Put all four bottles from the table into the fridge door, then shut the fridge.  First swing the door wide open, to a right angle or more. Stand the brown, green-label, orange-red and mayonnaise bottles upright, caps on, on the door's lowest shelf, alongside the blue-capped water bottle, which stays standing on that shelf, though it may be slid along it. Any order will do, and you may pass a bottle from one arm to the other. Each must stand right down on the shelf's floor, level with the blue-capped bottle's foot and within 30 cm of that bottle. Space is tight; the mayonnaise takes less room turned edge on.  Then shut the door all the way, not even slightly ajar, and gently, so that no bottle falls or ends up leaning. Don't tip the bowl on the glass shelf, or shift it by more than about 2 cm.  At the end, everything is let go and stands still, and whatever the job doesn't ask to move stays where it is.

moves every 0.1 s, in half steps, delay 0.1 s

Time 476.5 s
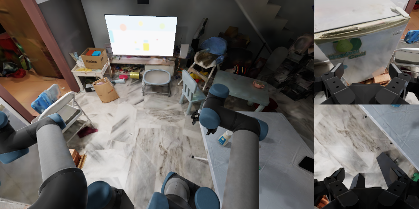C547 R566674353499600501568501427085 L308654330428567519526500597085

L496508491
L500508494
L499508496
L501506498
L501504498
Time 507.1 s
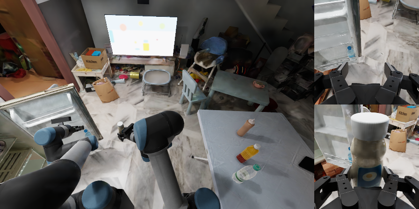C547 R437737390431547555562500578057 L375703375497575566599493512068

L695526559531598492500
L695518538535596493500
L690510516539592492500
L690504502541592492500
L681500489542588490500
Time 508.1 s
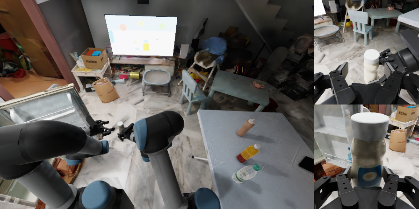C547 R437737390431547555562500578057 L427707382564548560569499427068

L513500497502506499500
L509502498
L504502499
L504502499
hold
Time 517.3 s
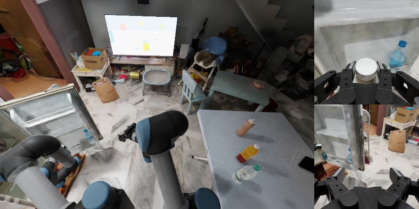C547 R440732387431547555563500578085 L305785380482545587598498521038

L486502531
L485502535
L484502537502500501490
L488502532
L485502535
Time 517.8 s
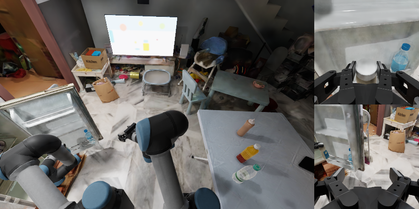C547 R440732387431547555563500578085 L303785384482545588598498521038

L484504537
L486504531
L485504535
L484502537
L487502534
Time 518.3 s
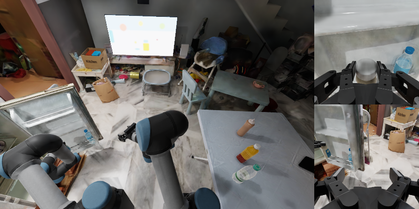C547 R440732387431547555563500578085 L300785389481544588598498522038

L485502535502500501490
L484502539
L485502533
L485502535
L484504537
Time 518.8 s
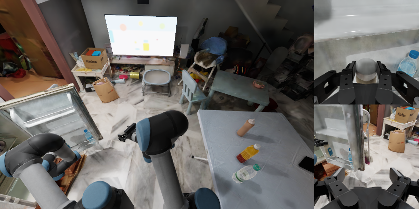C547 R440732387431547555563500578085 L297785394481543588598498522038

L488504532
L487504534
L485504533
L485504535502502501490
L485504535
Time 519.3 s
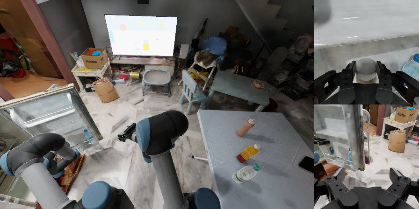C547 R440732387431547555563500578085 L295786399481543588598498522038

L485504535
L487504536
L487504536
L487506536
L488510532
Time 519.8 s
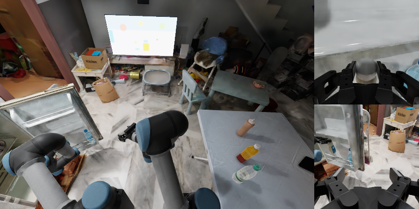C547 R440732387431547555563500578085 L292786404481542589598498521038

L491516529
L492522523
L495526517
L498528514499500498490
L499530512
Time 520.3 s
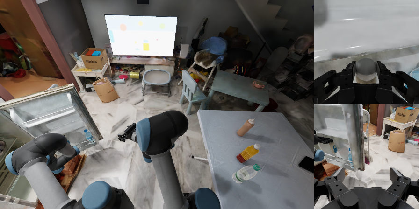C547 R440732387431547555563500578085 L290788407481542589598498521038

L501534511
L502536509
L502538507
L502540507498500499490
L502540507
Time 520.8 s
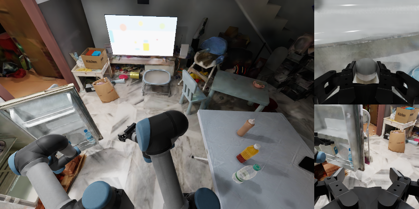C547 R440732387431547555563500578085 L290793408482543589598497522038

L502540507496500499490
L503540505
L503540505
L503540505
L503540505
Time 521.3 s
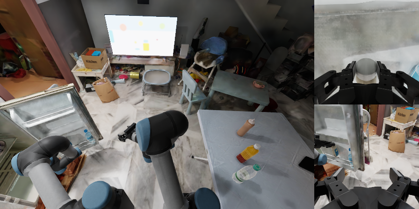C547 R440732387431547555563500578085 L290799408481544588598497522038

L503540505
L503538505
L503538503
L503538503
L503540503
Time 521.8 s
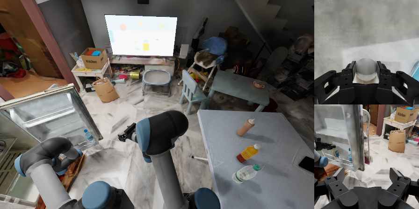C547 R440732387431547555563500578085 L290805409481544588598497522038

L503540503
L503540503
L503538503
L503530503
L503528505
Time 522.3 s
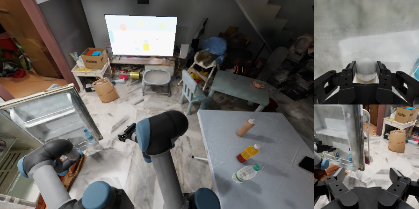C547 R440732387431547555563500578085 L290810408481544588598497522038

L503526505
L503524505
L503524503
L505524503
L505524503
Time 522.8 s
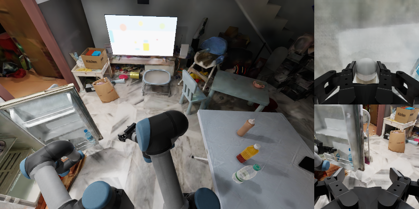C547 R440732387431547555563500578085 L290814409481544588598497522038

L503522503
L503520503
L503518503
L503516503
L503514503
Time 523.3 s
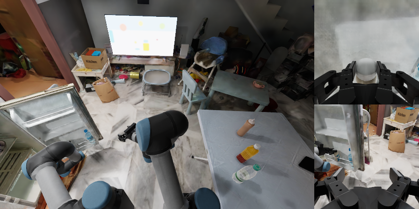C547 R440732387431547555563500578085 L290817409481544588598497522038

L503512505
L503512505
L503510505
L503510503
L503510503
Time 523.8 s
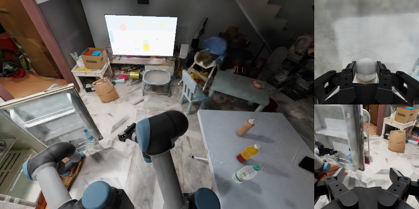C547 R440732387431547555563500578085 L291819409481544588598497522038

L503510503
L503510503
L503510503
L503510503
L503510503
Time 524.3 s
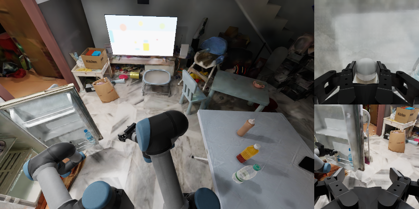C547 R440732387431547555563500578085 L291820409481544588598497522038

L503508505
L503508505
L503508505
L503506503
L501504502
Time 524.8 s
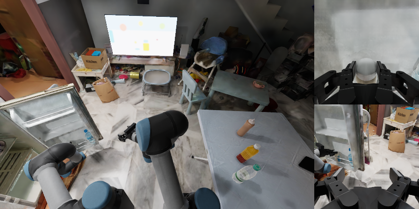C547 R440732387431547555563500578085 L291821409481544588598497522038

L501502502
L503502503
L503502503
L503502503
L503502503
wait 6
R507498504498502501500
R528490513489512501500
R559482526479524503500
R600470538464542503500
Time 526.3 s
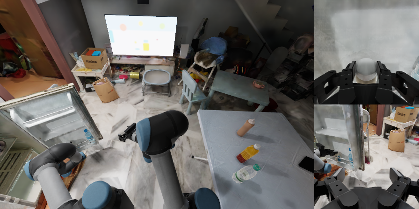C547 R441732388432548555564501577085 L291821409482544588598497522038

R642462543451558504500
R680456540443574504500
R712456526434588506500
R737460503432598507500
R752466476432606507500
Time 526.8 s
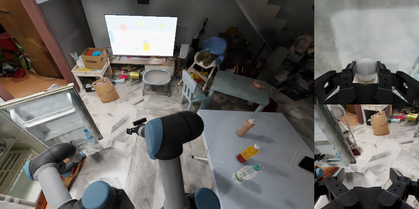C547 R462727393449562560583519552085 L291821409482544588598497522038

R753476450434608506500
R745484425439606505500
R724492409445600504500
R697498402454590503500
R660502409462576503500
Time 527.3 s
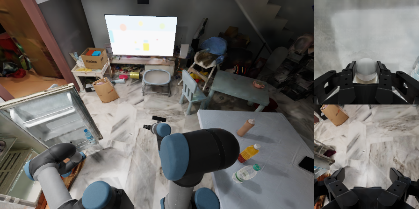C547 R498724387479581555595530493085 L291821409482544588598497522038

R616504427473556501500
R575502449484538500500
R545502470492522500500
R525500484496512501500
R512498493498506499500
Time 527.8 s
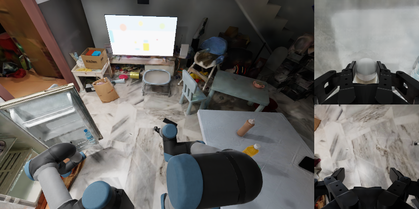C547 R515724377493588548589527464085 L291821409482544588598497522038

R507498496
R504498499
hold
hold
R506500502500502500500
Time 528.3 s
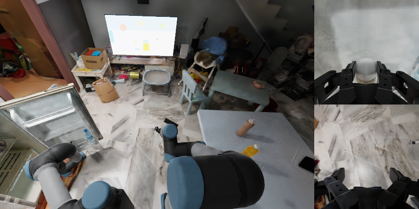C547 R516724376494588547588527461085 L291821409482544588598497522038

R517506506496510501500
R536512513491520502500
R558518523485534500500
R585526530480550499500
R610530537474564497500
R637534538468580496500
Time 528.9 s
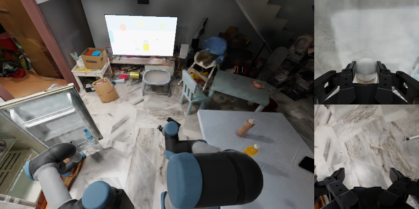C547 R523726378500590543582524449085 L291821409482544588598497522038

R660536535464592495500
R681534528463602490500
R700530519462612486500
R713524506461618482500
R725516492460624477500
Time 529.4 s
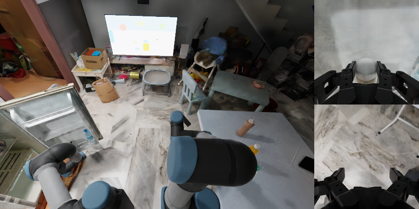C547 R547731382519596521549509413085 L291821409482544588598497522038

R731506477460626471500
R735494464460626465500
R736482450461624459500
R733470438460618455500
R727458429461612451500
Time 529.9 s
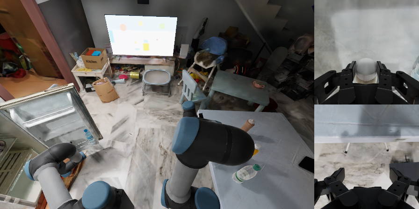C547 R582731379535592482485487402085 L291821409482544588598497522038

R720448423462606447500
R711440418463598445500
R700436415465588443500
R687434416467578444500
R674432419468568446500
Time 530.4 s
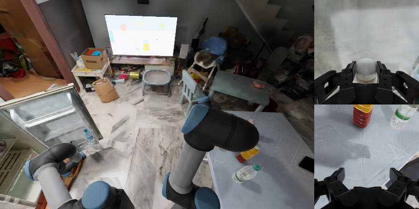C547 R614724367538574445432482429085 L291821409482544588598497522038

R658434425469558451500
R642438431472550456500
R623446439475540460500
R604454449480532466500
R583464459484524473500
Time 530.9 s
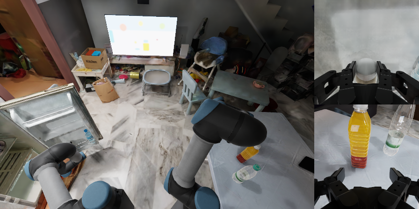C547 R637714355534555424411493455085 L291821409482544588598497522038

R561474472489516480500
R539486483493510488500
R523494491495506495500
R513498497
R506502500
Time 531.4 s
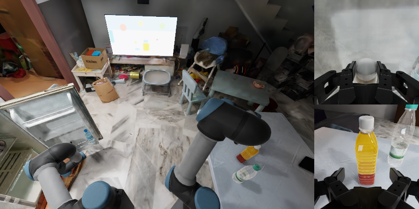C547 R646709350532547418407500463085 L291821409482544588598497522038

R503502503
R501504502
R501504502
R501504502
hold
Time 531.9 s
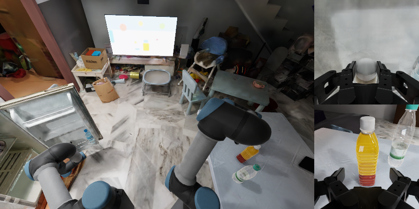C547 R646709350532547417407499464085 L291821409482544588598497522038

hold
hold
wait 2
R502502492 L501502498501500498522
R504506485 L501502498501500498522
R506510477 L501500498501500498522
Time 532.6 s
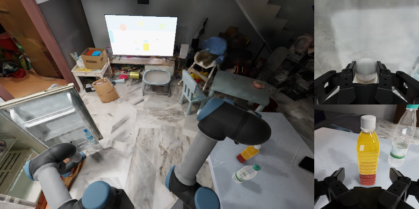C547 R647710350532547417407499464085 L291821409482544588598497522038

R508512471 L501500498500500500522
R508514469501498498500 L499500498500500500521
R510514468 L499500498500500500506
R510514468 L499494489
R511514466 L501490482
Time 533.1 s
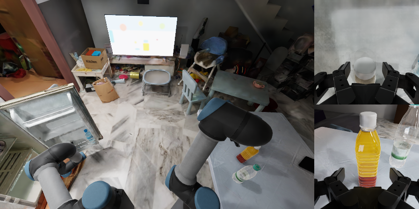C547 R648712347532547418407500464085 L291822409482544588598497521060

R511514466 L502486476
R511512466 L501480471
R511512466 L502476469
R510512468 L502474469
R510514468 L500474469
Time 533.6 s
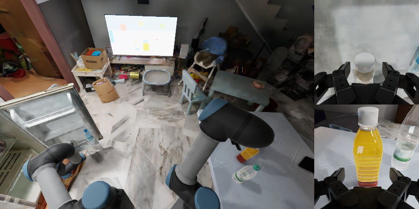C547 R650715342532547418407500463085 L292821405483545588598496521061

R510514468 L500472469
R510514468 L500474467
R513514466 L500474467
R512514468 L500478467
R512512468 L500480467
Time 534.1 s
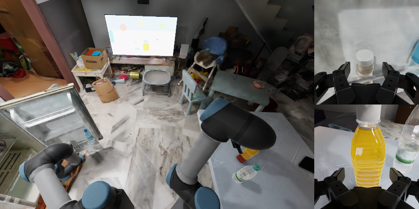C547 R651717338532547418407500463085 L293820401483545588598496521061

R508508475500500500460 L501482465
R505504481500500500460 L501484465
R501502488500500500460 L501486465
R500500492 L501486465
R500498494500500500460 L501488465
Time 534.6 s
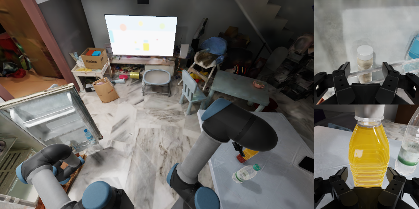C547 R653719335532547418407500463067 L295819395483545588598496521061

R499496496500500500460 L501488465
R499496498500500500460 L501488465
R501496498500500500460 L501486465
R500488500500500500460 L501486465
R500480500 L501486465
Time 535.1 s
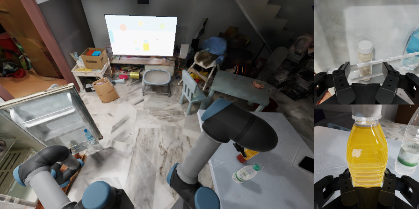C547 R653719334532547418407500463050 L296819389483545588598496521061

R500474500 L501484465501500502507
R500468500 L500482467501500502507
R501464502 L500476467501500502507
R501462502 L500472469501500502507
R503462503 L499468473
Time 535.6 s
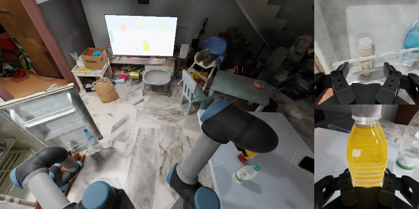C547 R652715333532547418407499463050 L297818384483545588598496521066

R503462503 L498464475
R503462503 L498462477
R503462503 L497460479
R503462505 L497458479
R503460505 L497458479
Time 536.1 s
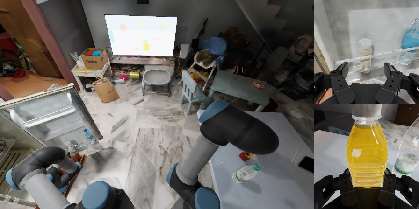C547 R652710333532547418407499463050 L298815379483545588598496521067

R501464504 L498464485
R501468504 L496472491
R501472502 L495478497
R501478504 L494484498
R501480504 L494486500
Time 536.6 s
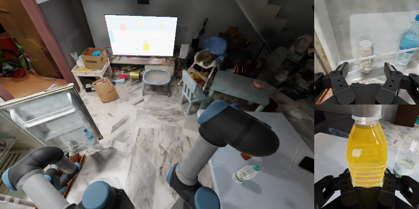C547 R652705333532547418407499463050 L298811377483545588598496521067

R503482505 L494488500
R503484505 L494488500
R503484505 L496490501
R501486504 L496494501
R501488502
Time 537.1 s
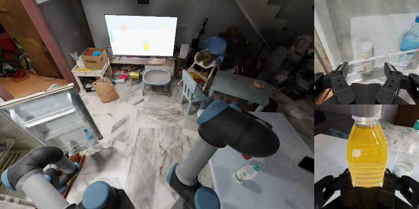C547 R652703333532547418407499463050 L298810377482544588598497521067

R501490502
R501490504
R503490505
R503490505
R503490505
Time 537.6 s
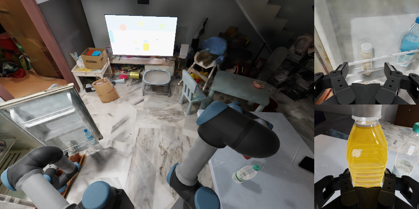C547 R652701333532547418407499463050 L297809377482544588598497521067

R501490504
R501490502
R501490502
R501488504
R501490504
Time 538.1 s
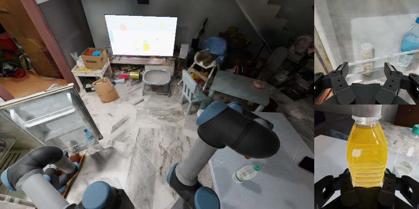C547 R652700333532547418407499463050 L297809377482544588598497521067

R503490505
R503494505
R503496505
R501496504
R501498504
R501498502
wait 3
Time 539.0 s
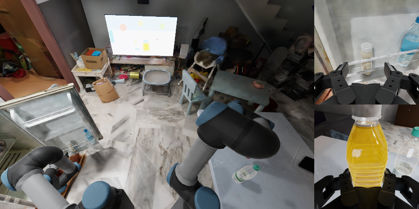C547 R653699334532547418407500463050 L297810377482544588598497521067

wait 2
R497502505500498500490
R486506515503494505490
R471514532507488512490
R453522552511482520490
R434530572518474527490
R414538593522464535490
R392542613526454542490
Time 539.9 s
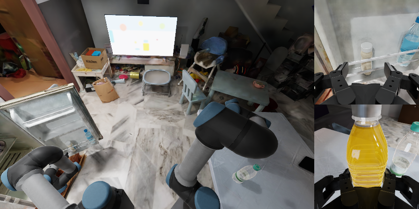C547 R648701340534553422410495457050 L297810377482544588598497521067

R374546628529442549490
R356548642530432551490
R341546653533422554490
R326542660533412554490
R313534662533404554490
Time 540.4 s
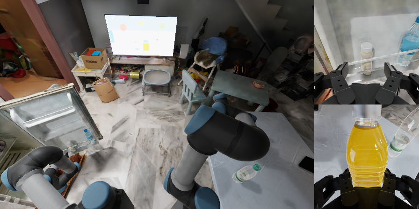C547 R630707359539572443429484431050 L297810377482544588598497521067

R303526662534398552490
R295518653533394548490
R291508644532392543490
R295500631532394537490
R301492614531398533490
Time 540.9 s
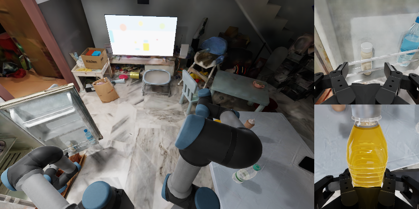C547 R601711383538590478478486403050 L297810377482544588598497521067

R316486595528406526490
R338484576524418521490
R365484558521432516490
R401488538514450510490
R434492522509468506490
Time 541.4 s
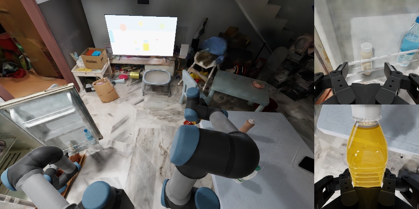C547 R575709398528596507525500403050 L297810377482544588598497521067

R462496511505482503490
R480500505502490501490
R489502501
R494502498
R497502497
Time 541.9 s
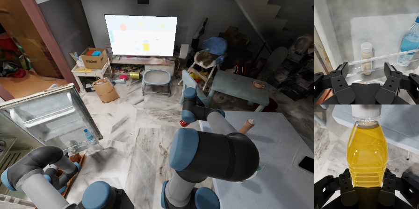C547 R569708400526596513535504406050 L297810377482544588598497521067

R499504498
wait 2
R497502503502498501490
R486508515503492503490
R465518530505484503490
R441530551509470506490
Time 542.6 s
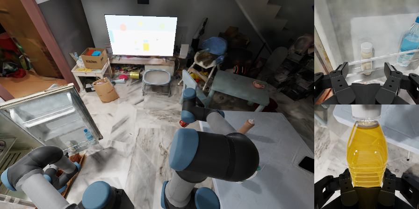C547 R568709400525596514537504407050 L297810377482544588598497521067

R414542569513458507490
R383554585518444509490
R356562595523432508490
R325570599527420509490
R299574599531410508490
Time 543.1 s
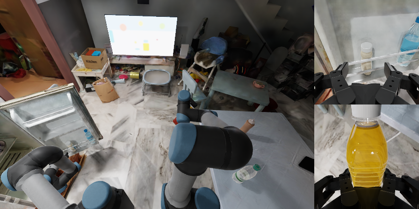C547 R554715411517595526557512419050 L297810377482544588598497521067

R272576590535400507490
R251576574540394504490
R303560550532416504490
R291558533537414501490
R279556515541410500490
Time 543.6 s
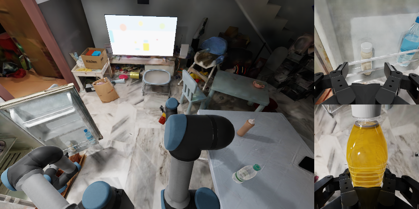C547 R523725424496588547587526458050 L297810377482544588598497521067

R255558496548400500490
R236558473552392499490
R293546469542416498490
R292542448544416497490
R297540429548416498490
